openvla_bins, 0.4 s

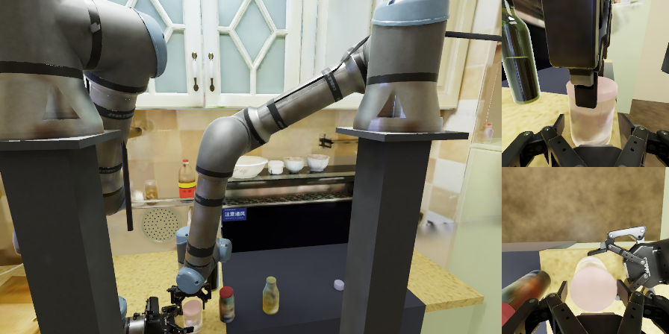R -218 533 912, 1 97 23, -99 4 -14, 80. L -225 580 922, 89 12 43, 40 21 -89, 87. Camera 815, 0 -97 -23

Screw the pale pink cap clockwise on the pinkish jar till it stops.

128 128 128 128 128 128 232 127 128 128 128 128 128 137
